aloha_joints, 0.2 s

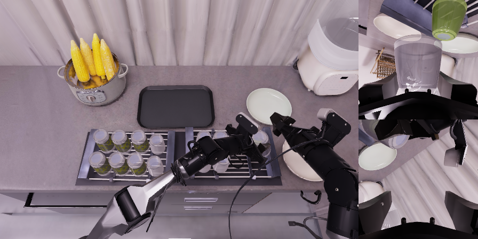R joints -14 61 -79 24 56 14, 305 -296 331, 86 12 -49, 20 82 54, 85. L joints -57 132 -134 -15 36 1, 329 -267 193, 37 -81 -46, 84 50 -21, 62. Camera 10 -11 859, 51 1 -86, -1 -100 -1
[-0.993, 2.303, -2.334, -0.255, 0.622, 0.020, 0.73, -0.248, 1.069, -1.383, 0.423, 0.984, 0.242, 0.99]

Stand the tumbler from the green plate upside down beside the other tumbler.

[-1.046, 2.319, -2.334, -0.101, 0.585, 0.015, 0.58, -0.180, 1.040, -1.379, 0.298, 0.936, 0.129, 1.00]
